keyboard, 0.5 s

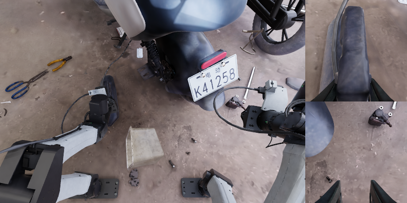R 315 425 198, 11 83 55, 98 0 -19, 32. L -213 623 377, -11 50 86, 97 -14 20, 33. Camera 710, 1 86 51, 100 -1 0

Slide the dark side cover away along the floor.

R> a44 f7 s23 i1 q1 x1 L> a56 r2 s18 i1 e2 x22
